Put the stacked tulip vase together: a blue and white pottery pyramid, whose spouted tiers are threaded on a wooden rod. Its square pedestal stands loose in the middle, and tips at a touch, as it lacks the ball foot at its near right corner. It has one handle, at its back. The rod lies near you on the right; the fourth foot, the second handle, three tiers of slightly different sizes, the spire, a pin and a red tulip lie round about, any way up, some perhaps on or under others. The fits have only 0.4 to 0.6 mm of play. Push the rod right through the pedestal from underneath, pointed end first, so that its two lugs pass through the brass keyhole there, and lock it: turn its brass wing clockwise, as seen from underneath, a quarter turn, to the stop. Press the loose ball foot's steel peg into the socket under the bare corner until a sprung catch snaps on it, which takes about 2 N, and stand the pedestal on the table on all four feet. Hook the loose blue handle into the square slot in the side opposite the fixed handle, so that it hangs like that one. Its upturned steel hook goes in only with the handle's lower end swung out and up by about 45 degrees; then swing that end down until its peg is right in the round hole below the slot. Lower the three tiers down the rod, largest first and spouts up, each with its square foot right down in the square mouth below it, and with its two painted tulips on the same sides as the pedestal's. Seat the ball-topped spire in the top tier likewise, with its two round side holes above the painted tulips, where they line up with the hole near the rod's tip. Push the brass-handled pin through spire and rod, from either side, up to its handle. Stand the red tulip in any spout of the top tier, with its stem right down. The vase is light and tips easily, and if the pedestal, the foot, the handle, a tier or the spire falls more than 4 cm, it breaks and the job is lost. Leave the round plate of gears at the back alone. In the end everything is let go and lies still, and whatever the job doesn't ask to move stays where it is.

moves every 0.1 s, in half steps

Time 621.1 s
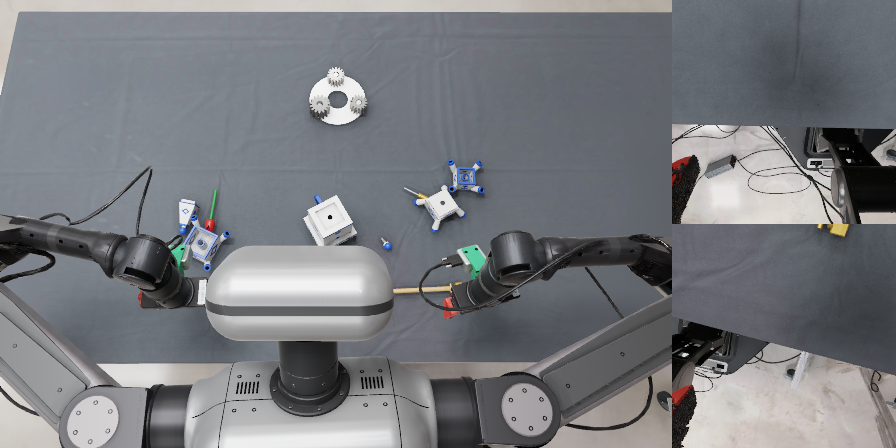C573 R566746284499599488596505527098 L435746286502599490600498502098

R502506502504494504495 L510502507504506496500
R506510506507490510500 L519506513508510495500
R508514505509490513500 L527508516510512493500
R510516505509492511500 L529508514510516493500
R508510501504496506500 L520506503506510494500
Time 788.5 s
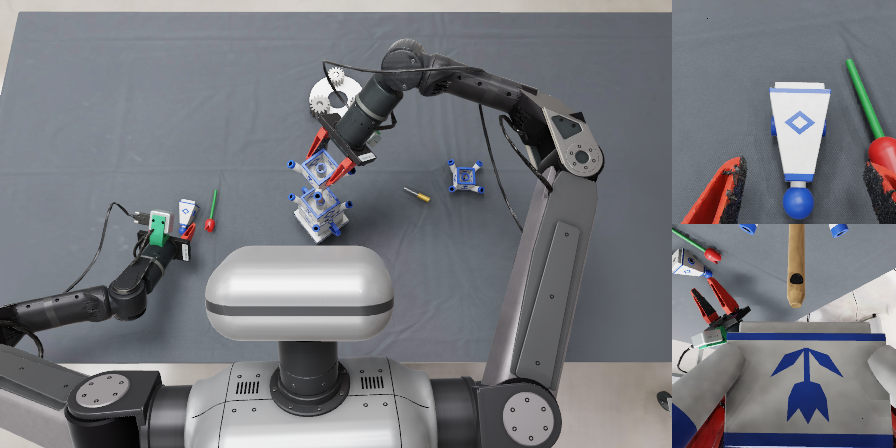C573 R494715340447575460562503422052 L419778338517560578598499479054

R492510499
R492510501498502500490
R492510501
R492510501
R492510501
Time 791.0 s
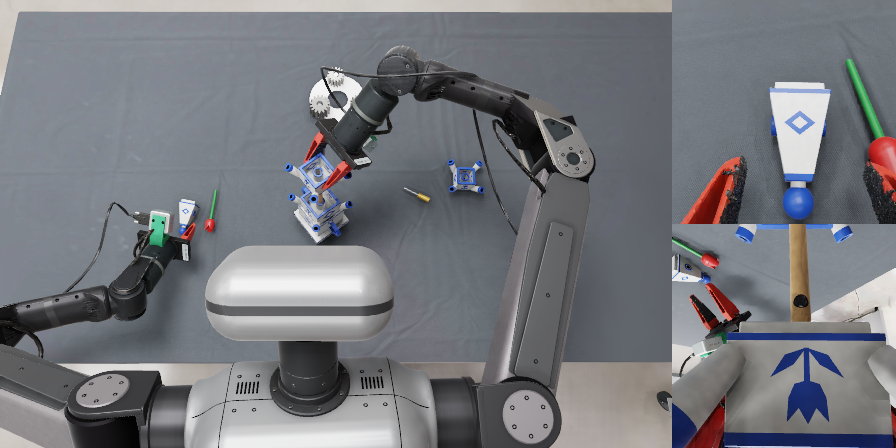C573 R493720340447574459560499420052 L419778338517560578598499479054

R504506502502502502490
R504506502
R506506502
R508504501
R506504500
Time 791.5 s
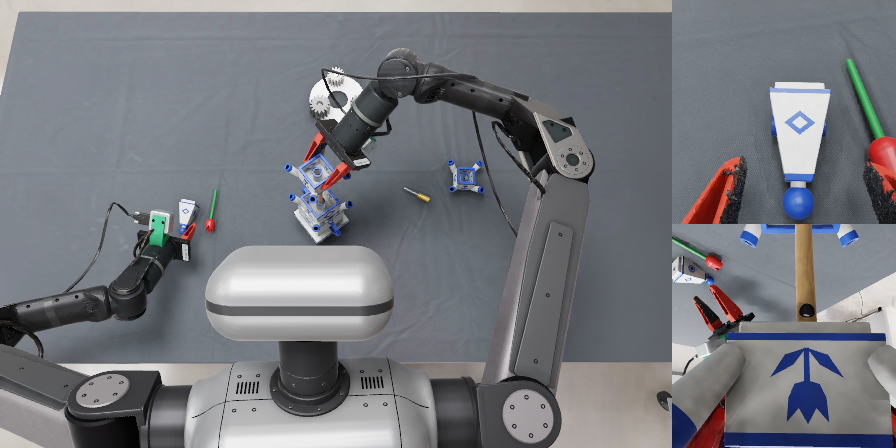C573 R493721341446574460559500420052 L419778338517560578598499479054

R506504502
R506504500
R506506500
R506506500
R506506500
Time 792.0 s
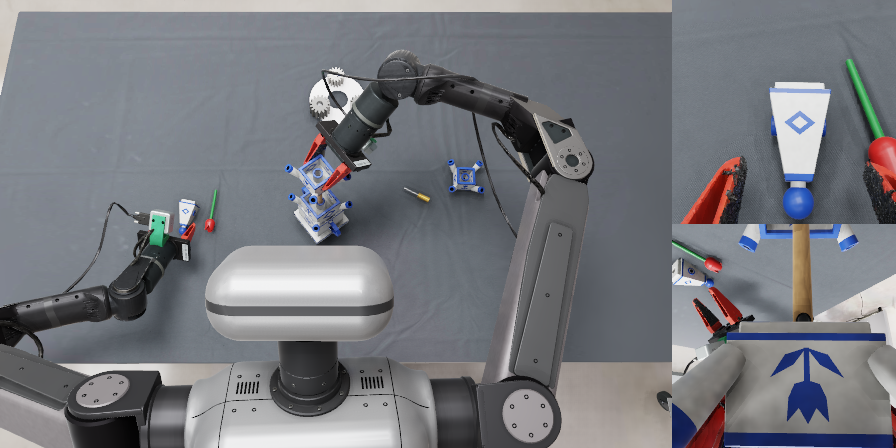C573 R493722341446574460559500420052 L419778338517560578598499479054

R506506500
R504506502
R504506502
R504504502
R504504500
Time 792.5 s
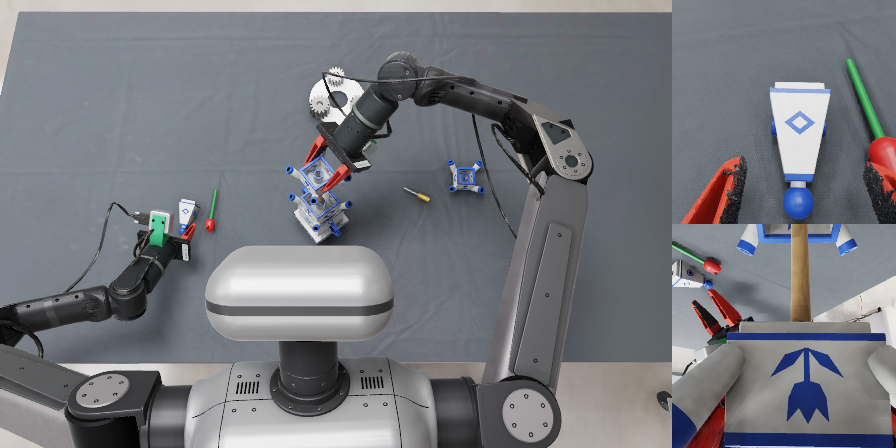C573 R493723341446574460560500420052 L419778338517560578598499479054

R504502500
R504500502
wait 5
R500512500
R500524500
R498534498
R498534498
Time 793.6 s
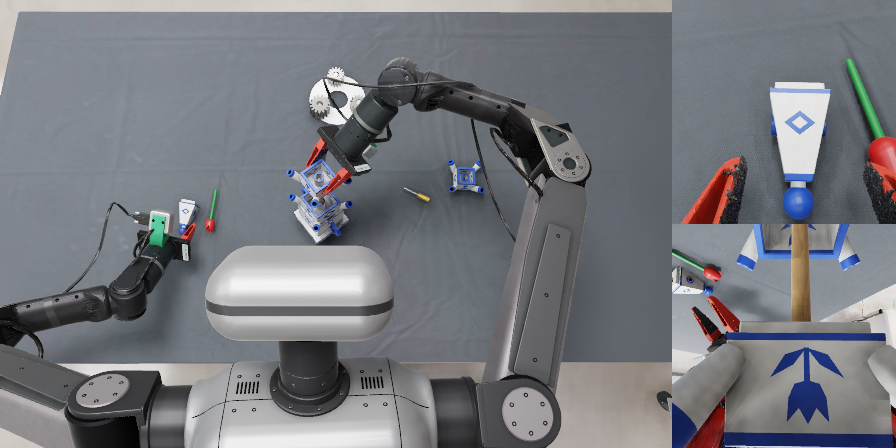C573 R493727341445574460559501420052 L419778338517560578598499479054

R496532498500498500490
R496526498
R496526496
R496528498
R496530498
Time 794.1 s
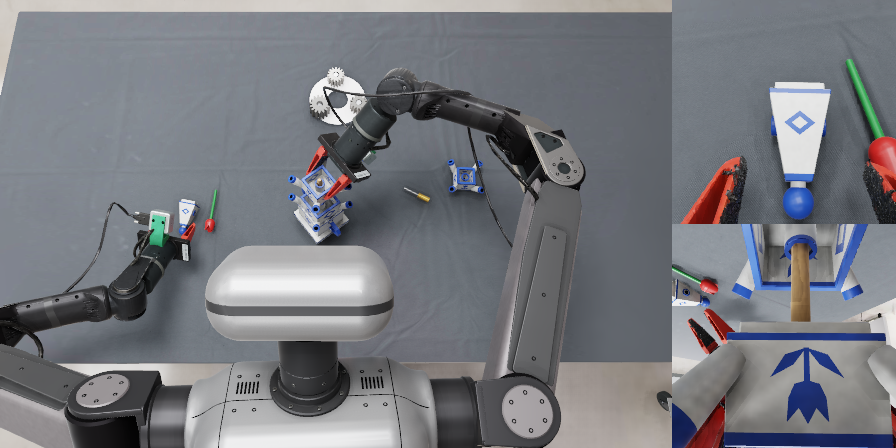C573 R494734341446574460560501420052 L419778338517560578598499479054

R494528496
R494526496
R494524496
R494518498
R494516498
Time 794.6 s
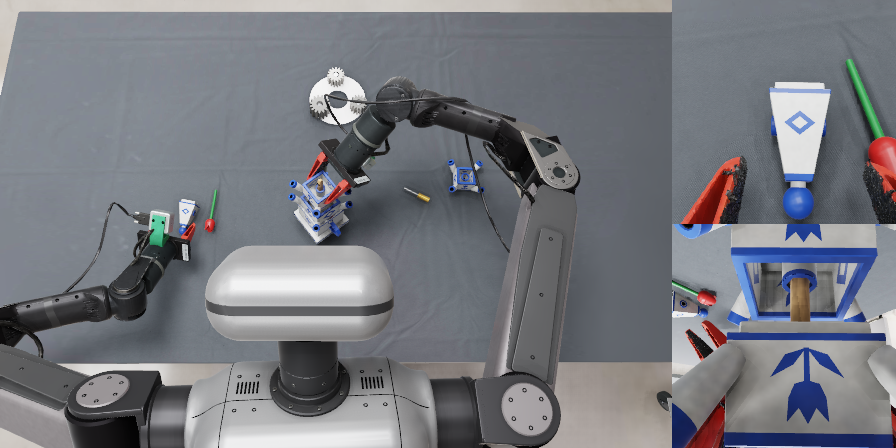C573 R494739341446574460560501420052 L419778338517560578598499479054

R492516497
R492516495
R492516495
R494514496
R494512496
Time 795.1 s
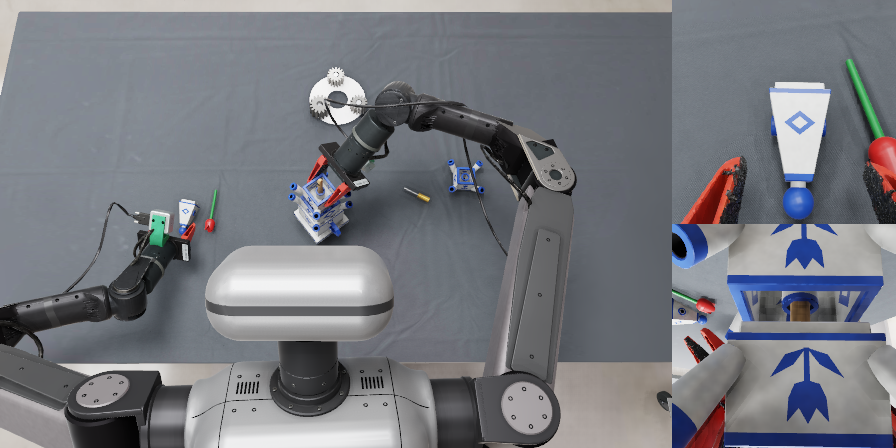C573 R494743341446574460560501420052 L419778338517560578598499479054

R492510495
R492508497
R492508497
R492508495
R494508496
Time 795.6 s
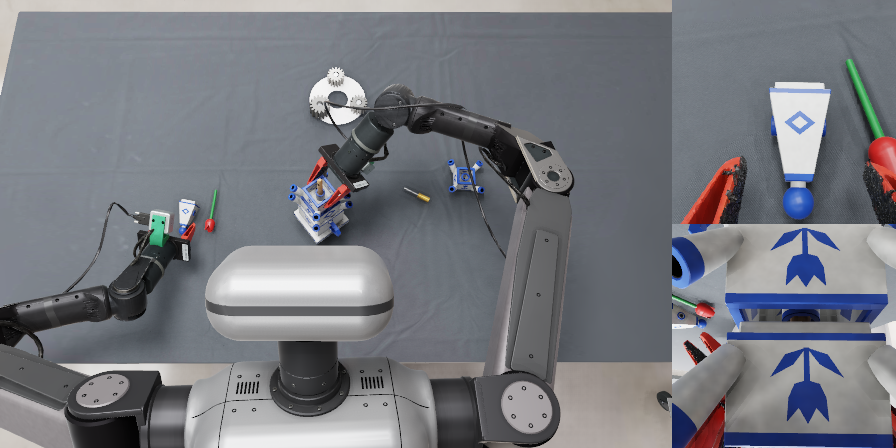C573 R494745341446574460560501420052 L419778338517560578598499479054

R494506496
R492506495
R492506497
R494506498
R494504496
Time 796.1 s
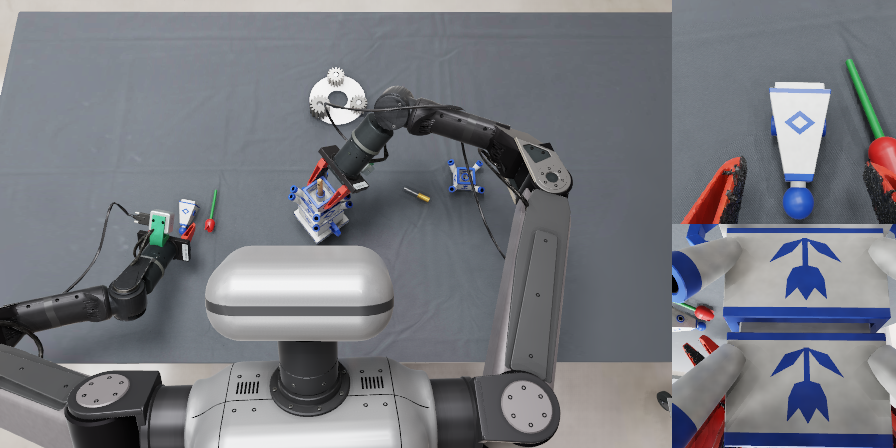C573 R494746341446574460560501420052 L419778338517560578598499479054

R492506495
R494506496
R494508496
R494508496
R494506498
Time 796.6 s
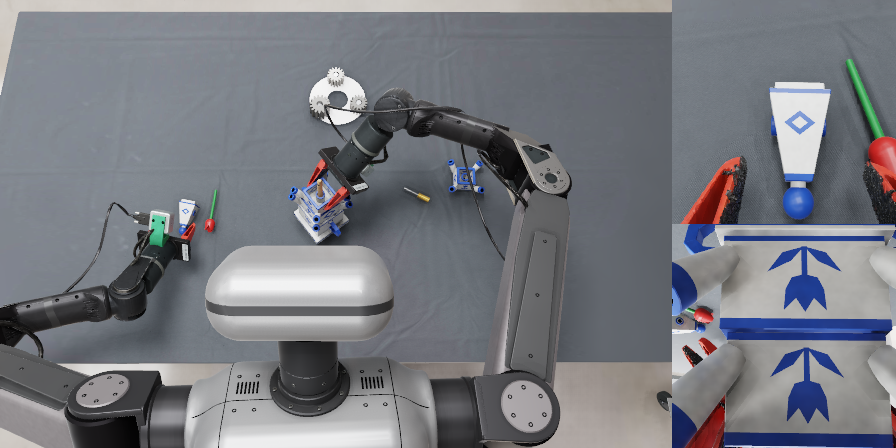C573 R493747340445574460560501420052 L419778338517560578598499479054

R494504498
R492504495
R494504496
R494504496
R494504496
R494502496
R494502498
R494502498
R496502498
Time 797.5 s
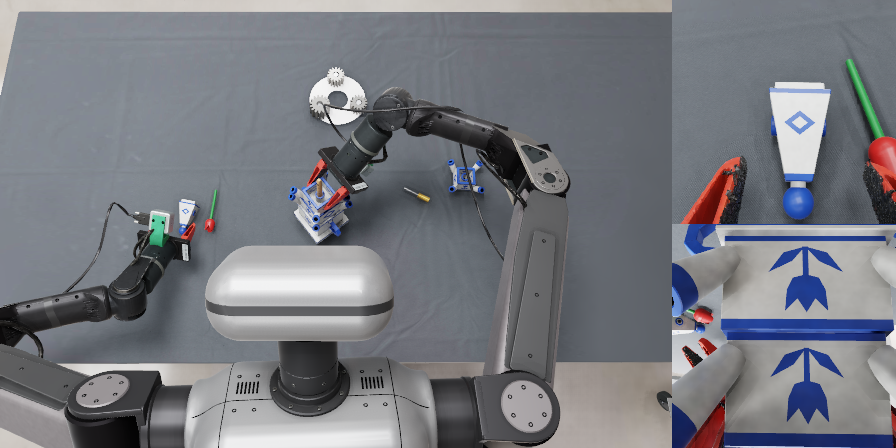C573 R493747341446574460560501420052 L419778338517560578598499479054

R496502496
R496502496
R496502496
R496502498
R496502498
R496502496
R496502498
R496502498
R496502496
R496502496
R496502498
R496502498
R496502496500498500514
R496502496
R496502498500500500496
R502498502500500500490
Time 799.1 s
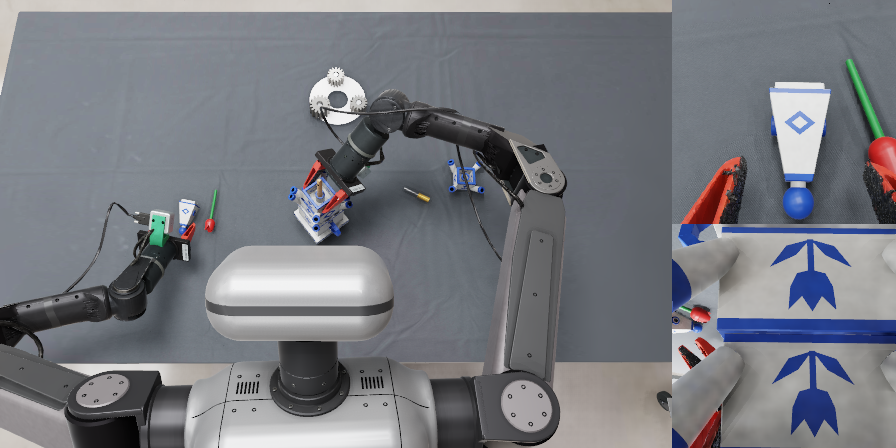C573 R492748340446574459561501421056 L419778338517560578598499479054

R506498502500500500495
R504496504
R504498504
R504498502
R506496504500502500513
R510492505500502500513
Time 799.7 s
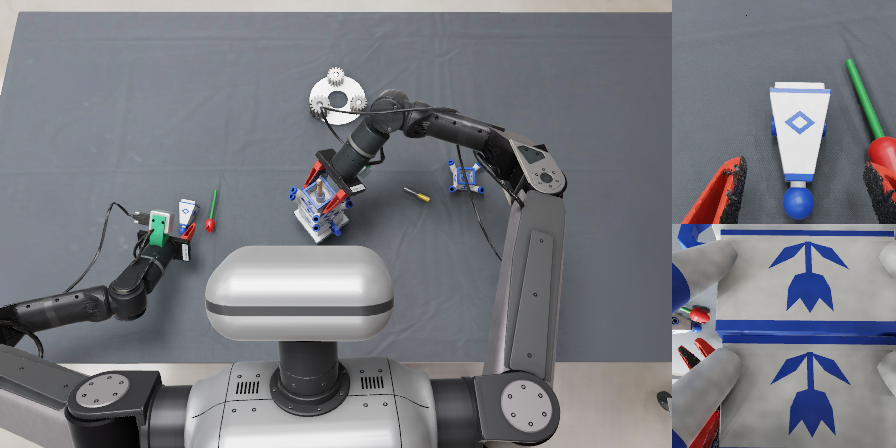C573 R492748340446574459561501421061 L419779338517560578598499479054

R515486509500500500508
R517478513
R523462520
R529450522
R529430522
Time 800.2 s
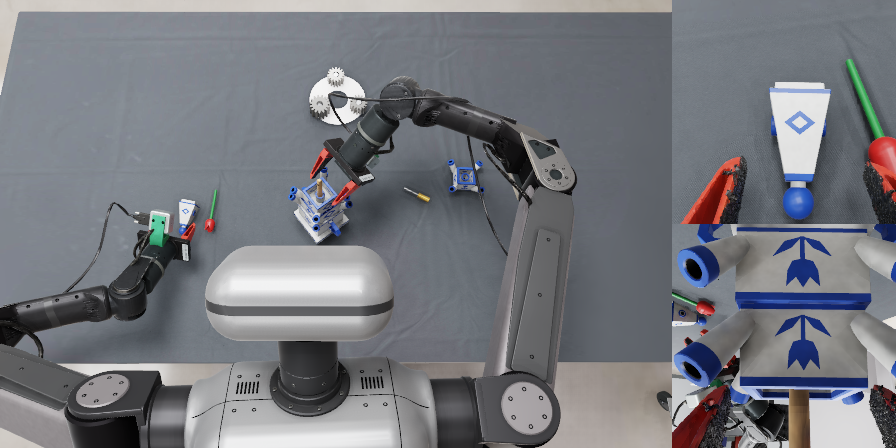C573 R497741343446574459561500421066 L419779338517560578598499479054

R525416520500504498500
R515442515
R508476507
R502496500
hold
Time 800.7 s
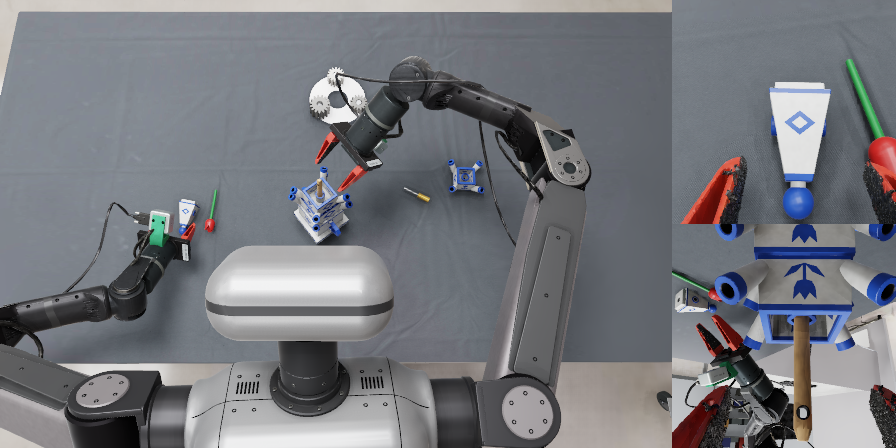C573 R499732346446574461560501420066 L419779338517560578598499479054

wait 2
R529516520500508500500
R606564571504532494500
R717626618507564484500
R677600584505550486500
R736616563503556480500
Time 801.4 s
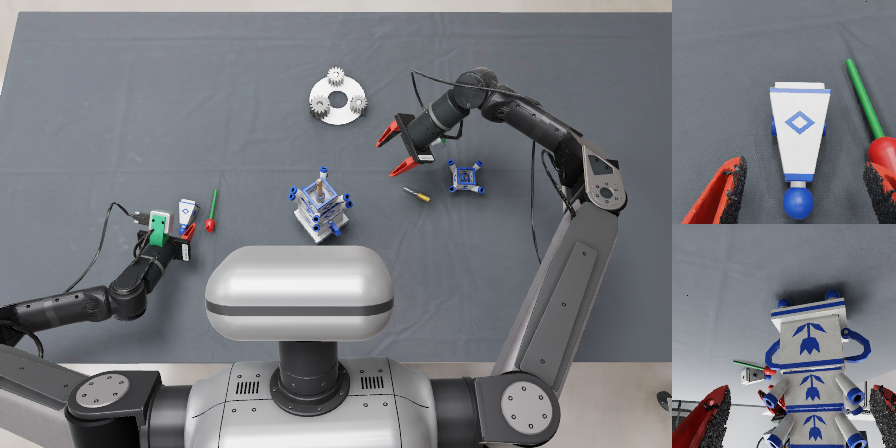C573 R530750363443580482532501405066 L419779338517560578598499479054

R800638545506564470500
R739608523502548476500
R729590487498542476500
R663562483499528480500
R607540485499518488500
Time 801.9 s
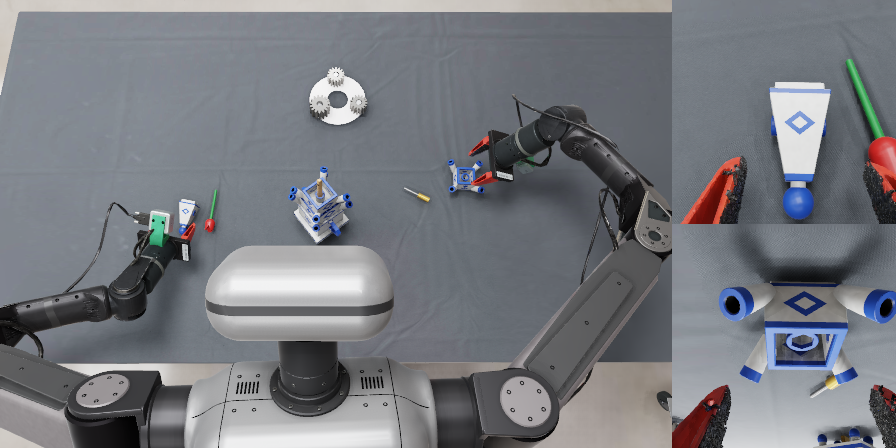C573 R582771366457590501497500400066 L419779338517560578598499479054

R541514491500508496500
R500504500
R494502500
R498502500
R496502500
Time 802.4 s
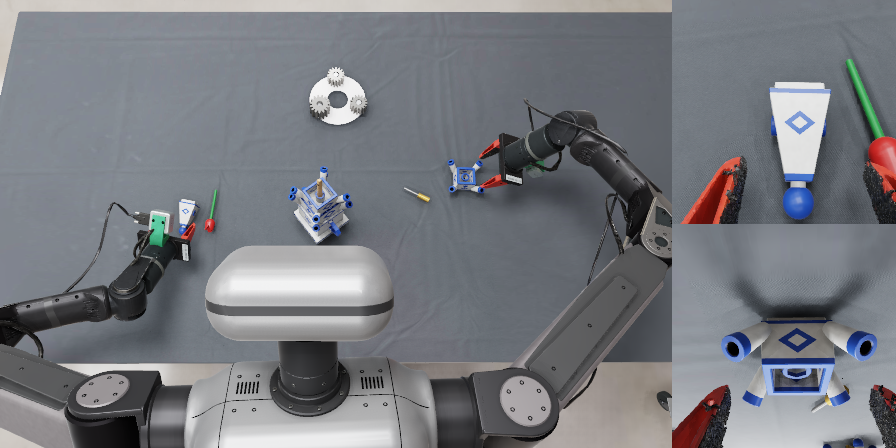C573 R584772366458591502495500400066 L419779338517560578598499479054

R498502500
hold
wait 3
R492510501
R486520501
R480526501498498500500
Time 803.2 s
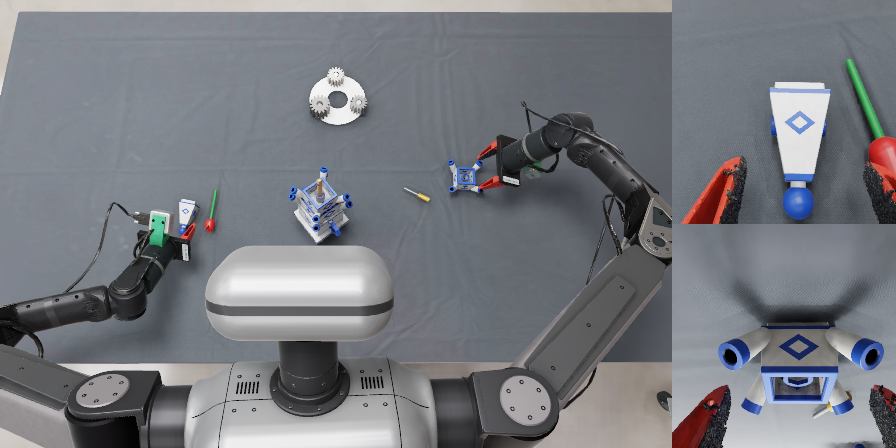C573 R584773366458591503495501400066 L419779338517560578598499479054

R482520501
R484522501
R486526503
R486524501
R486522501
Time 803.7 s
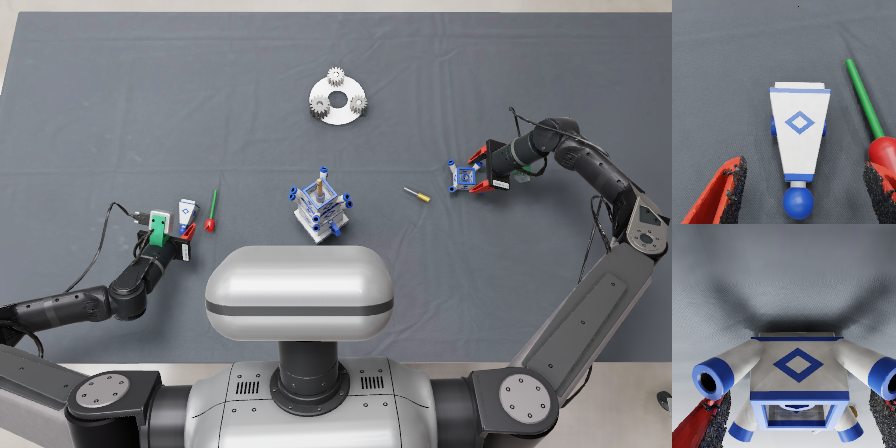C573 R580779365458591502496500400066 L419779338517560578598499479054

R488522501
R492518501
R492514501
R494512502
R496508502500498500460
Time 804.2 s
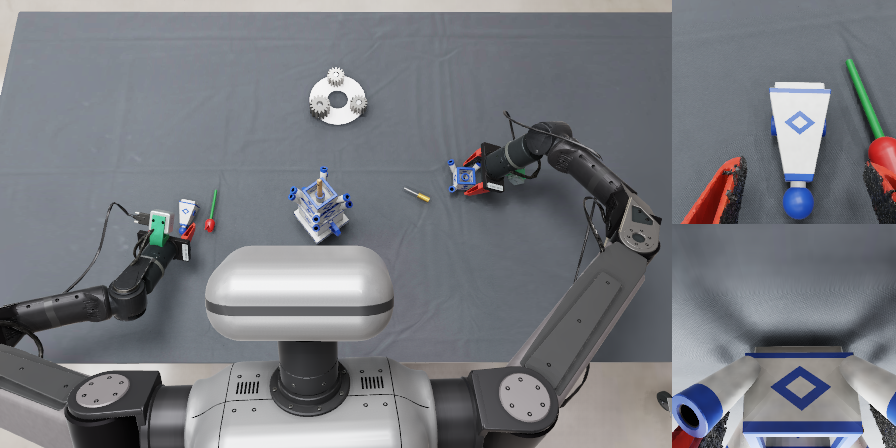C573 R578783365458591502496500400059 L419779338517560578598499479054

R498504502500498500460
R498500502500500502460
R498500502500500502460
R498502500500500500460
R498502500500500500460
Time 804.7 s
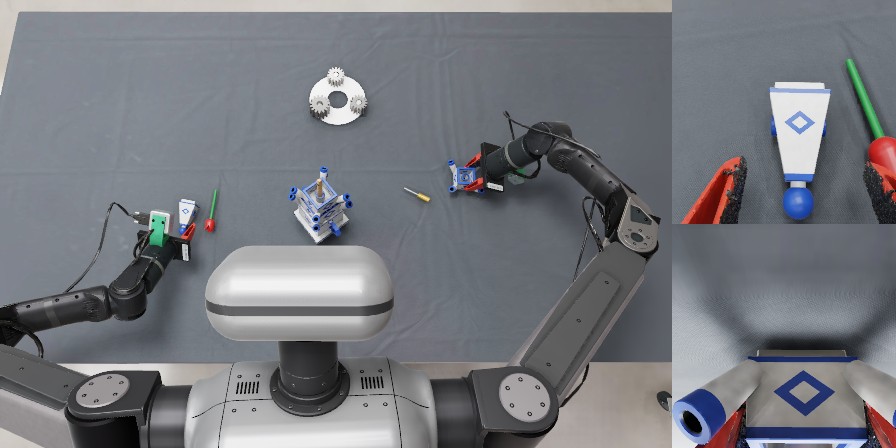C573 R578783366458591502497500400044 L419779338517560578598499479054

R498496500
R500492500
R502480500
R504466502
R504456502
R508448507
R508464505
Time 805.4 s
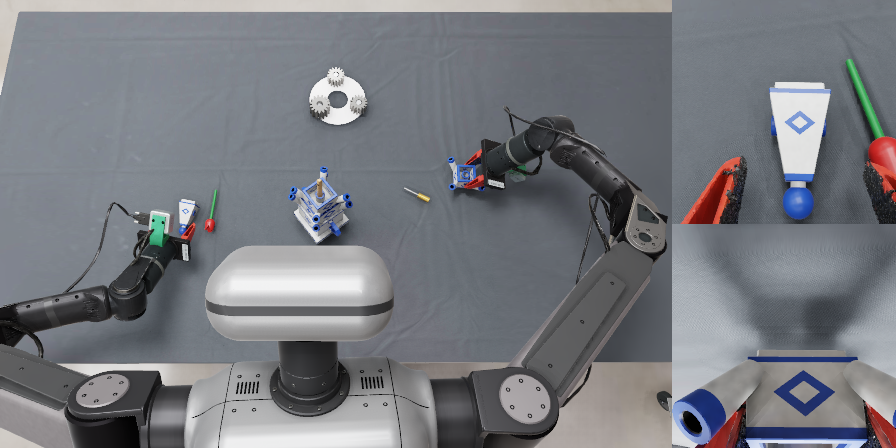C573 R577777365457590501497499400044 L419779338517560578598499479054

R508480505
R508490503
R506490502
R506490502
R506492504
R504496502
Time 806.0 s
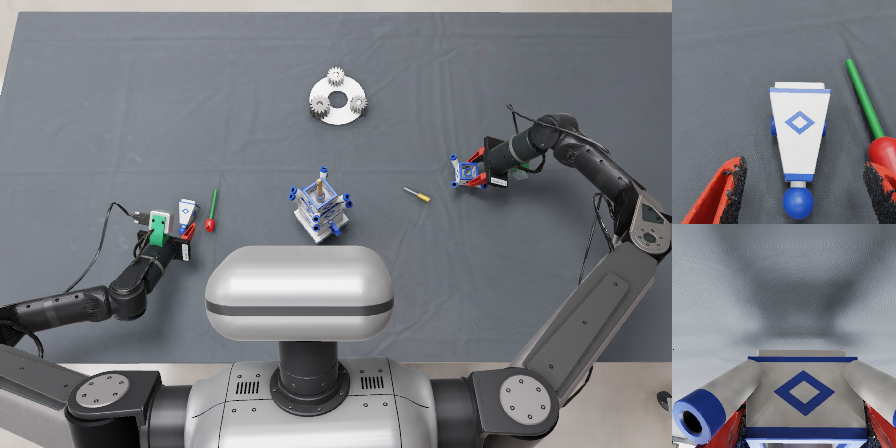C573 R578776366457590502497500400044 L419779338517560578598499479054

hold
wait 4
R492494497506486498490
R482488495512470499490
R474482494516462499490
R472482494516464499490
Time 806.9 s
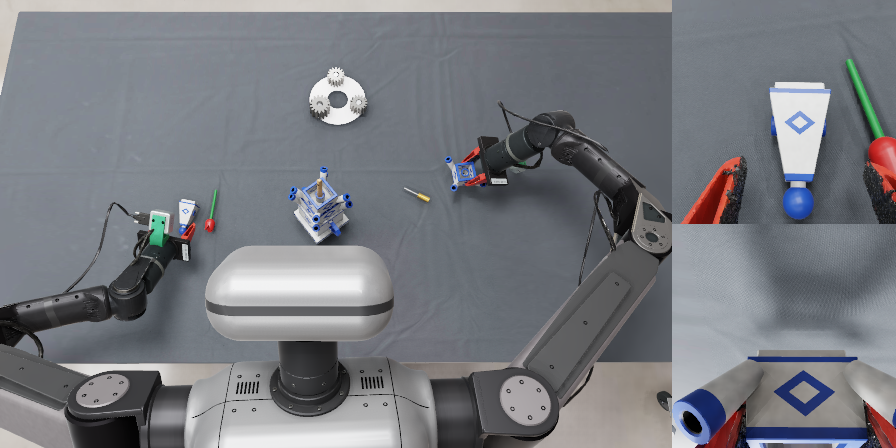C573 R575773365458591501517509402044 L419779338517560578598499479054

R472482494514466499490
R474484494514466499490
R480490497510476501490
R480488497510476501490
R476486494512468499490
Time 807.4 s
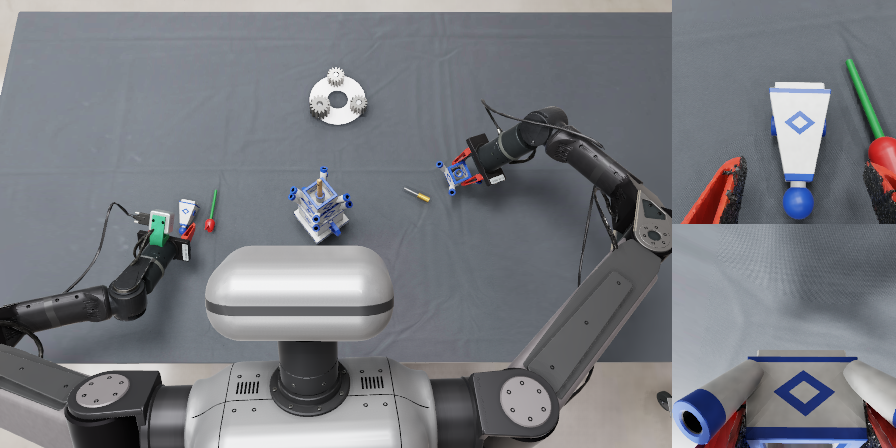C573 R571770363458591500542519411044 L419779338517560578598499479054

R472484494514464499490
R470484494516462499490
R468484494516462499490
R466482494516462499490
R466482494516462499490
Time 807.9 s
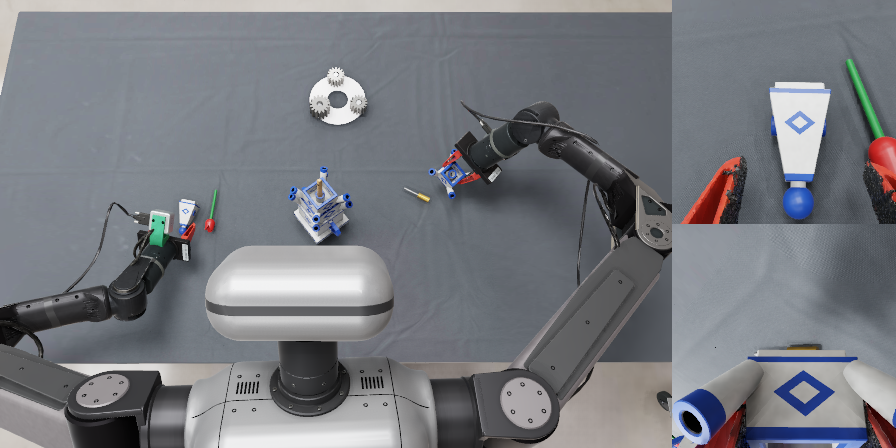C573 R566766361460592499568529433044 L419779338517560578598499479054

R466482494514462499490
R468484494514464499490
R466484494516462501490
R468484494516462501490
R468484494516464499490
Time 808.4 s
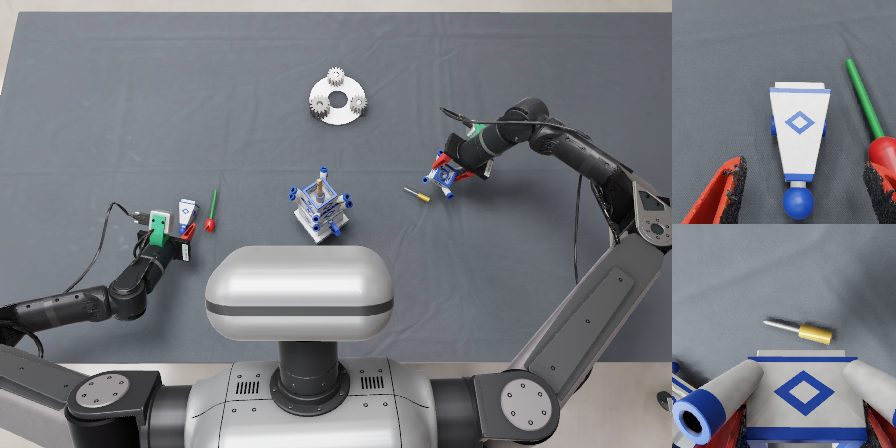C573 R560762360461592499585536463044 L419779338517560578598499479054

R468484494516462499490
R468482494514462499490
R468482494514462499490
R466482494516462499490
R466484494516462499490
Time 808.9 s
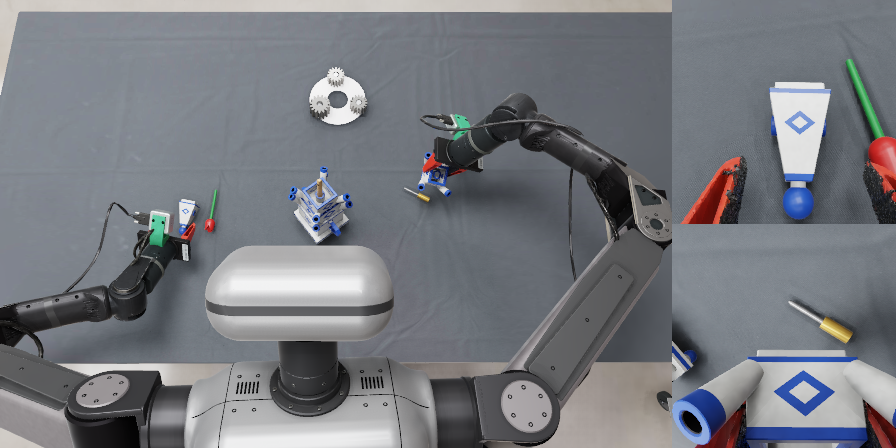C573 R555758358462593499593538498044 L419779338517560578598499479054

R468484492516462499490
R468484494516462499490
R468484494514462499490
R468484494514464497490
R468482494516462497490
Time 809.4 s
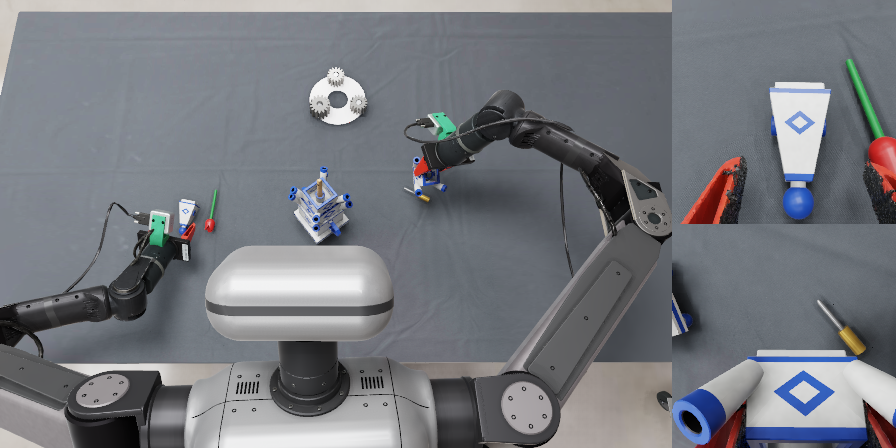C573 R550754357464593499588534533044 L419779338517560578598499479054

R468482492516460499490
R468484492516462499490
R468484494514464499490
R468484492514462499490
R468484492516462497490
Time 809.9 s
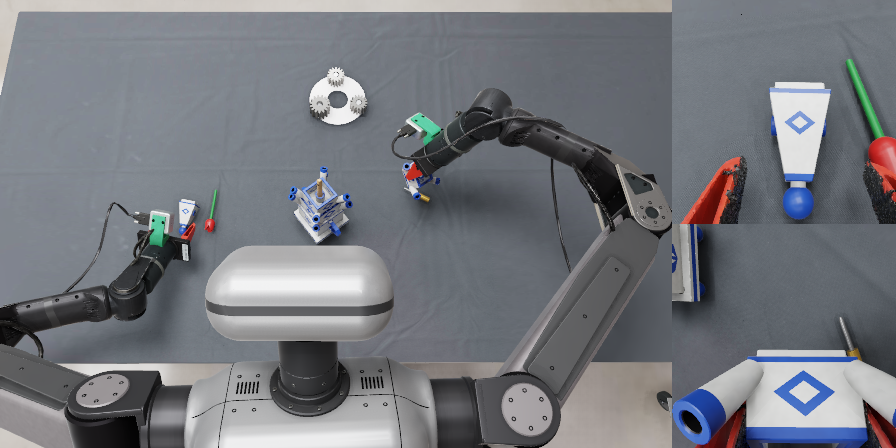C573 R544751355465594501572526564044 L419779338517560578598499479054

R468484492516462497490
R468482494514462497490
R470482494514462497490
R468484494516462499490
R468484492516462499490
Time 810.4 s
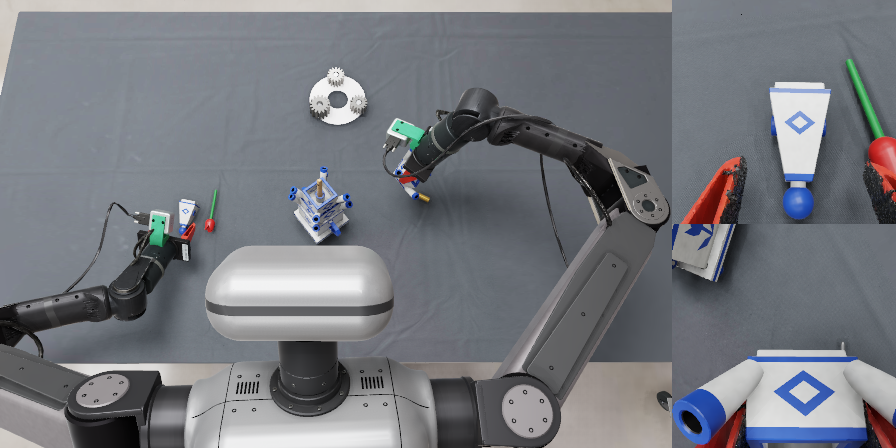C573 R539747354467594502548515587044 L419779338517560578598499479054

R468484492516462497490
R468484492516462497490
R468484492514462497490
R470484492514462497490
R468482492516462497490
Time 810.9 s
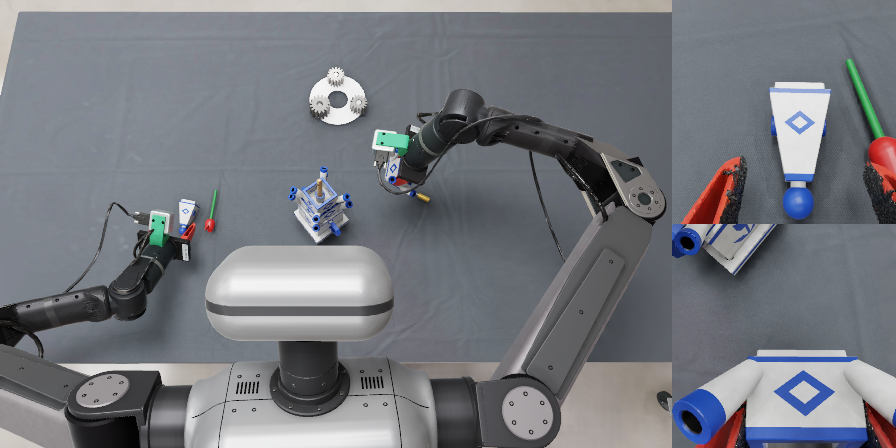C573 R534743352469595504517501599044 L419779338517560578598499479054

R468484492516462495490
R470484492514462495490
R468484492514462497490
R468484492516462497490
R470484492516462495490
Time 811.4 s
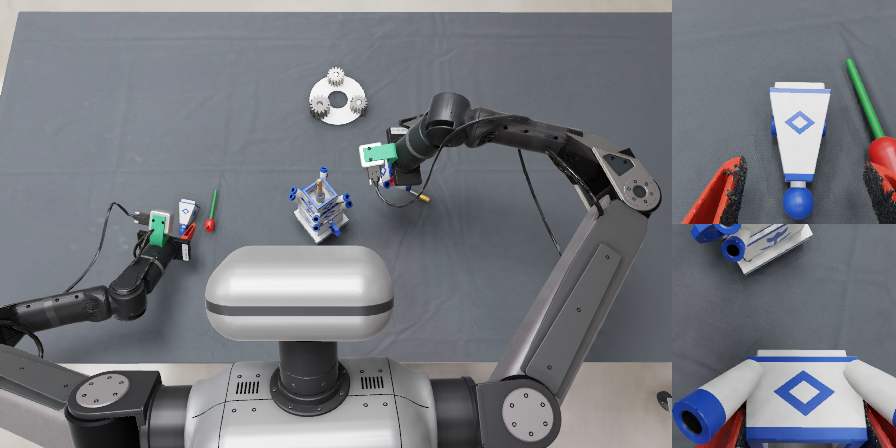C573 R528739351470595507484488598044 L419779338517560578598499479054

R471484490514462495490
R468482492514462495490
R468484492516462495490
R468484492516462495490
R471484490514462495490
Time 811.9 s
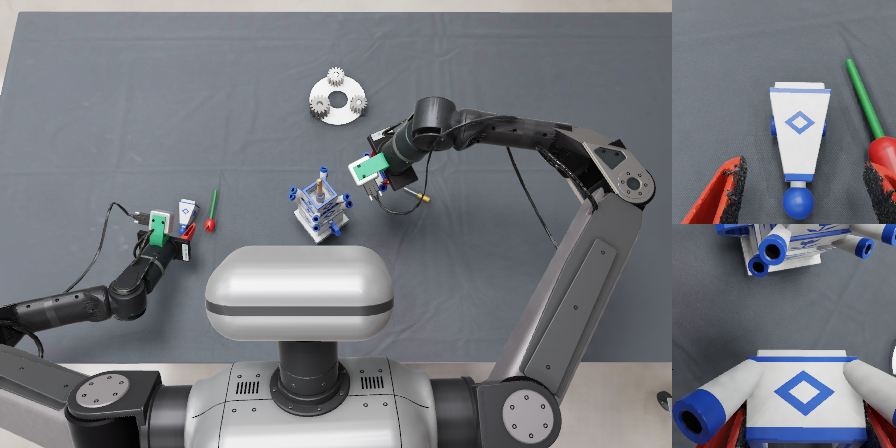C573 R523735349472595510453477585044 L419779338517560578598499479054

R470484492516462495490
R470484492516462493490
R469484490514462493490
R468482492514462493490
R468484492516462493490
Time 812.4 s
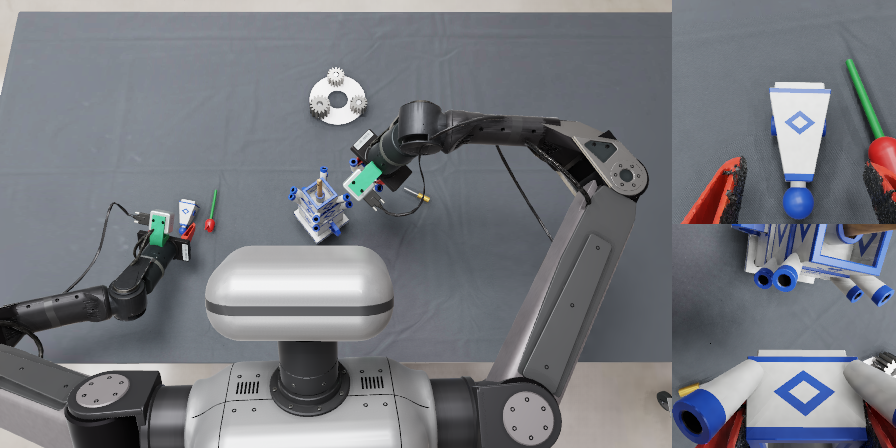C573 R518731348473595514427471561044 L419779338517560578598499479054

R469484490516462493490
R469484490516462493490
R471484490516464493490
R471484490514464493490
R469484490514462493490
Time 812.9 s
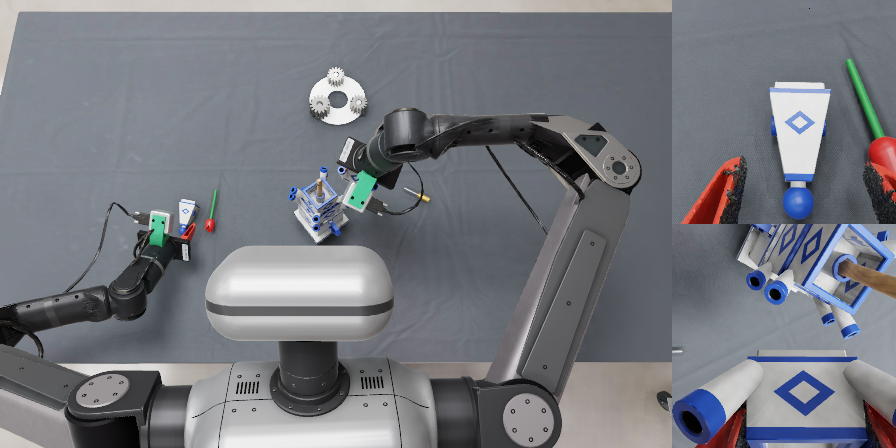C573 R512728346474595518410469530044 L419779338517560578598499479054

R468482492516462493490
R471482490517462491490
R471484490517464491490
R469484490517464491490
R469484490517462491490
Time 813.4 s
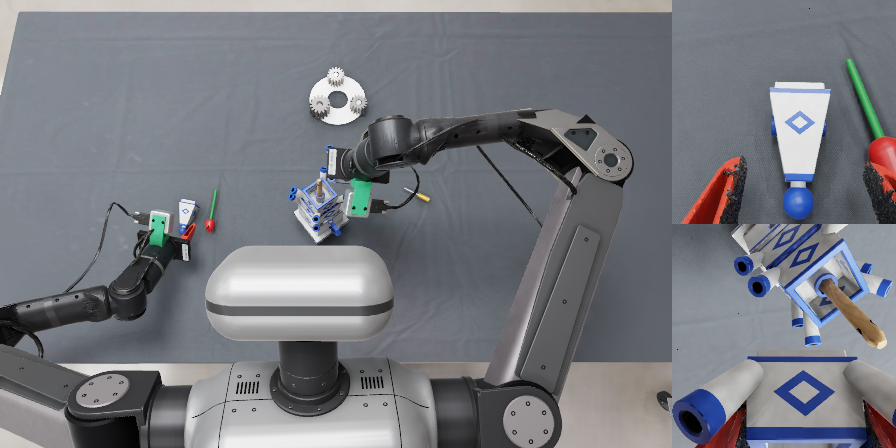C573 R506723345475594524403475496044 L419779338517560578598499479054

R469484490517462491490
R471484490517464489490
R471484490517464489490
R469482490517464489490
R469482490517464489490
